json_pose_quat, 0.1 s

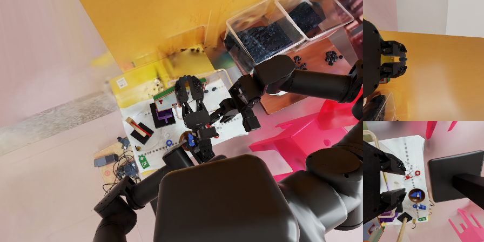R 270 -214 132, -8 34 -94, 18 93 32, 47. L 407 -118 378, 95 -19 24, -19 -98 0, 16. Camera 158 26 900, 24 -13 -96, -45 -89 1
{"right": {"position": [0.270, -0.214, 0.132], "rotation": [0.055, -0.081, -0.981, -0.169], "gripper": 0.047}, "left": {"position": [0.407, -0.118, 0.378], "rotation": [0.075, 0.612, -0.061, 0.785], "gripper": 0.016}}

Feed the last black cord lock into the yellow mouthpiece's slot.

{"right": {"position": [0.262, -0.212, 0.117], "rotation": [0.040, -0.019, -0.993, -0.114], "gripper": 0.048}, "left": {"position": [0.407, -0.125, 0.368], "rotation": [0.073, 0.607, -0.059, 0.789], "gripper": 0.000}}
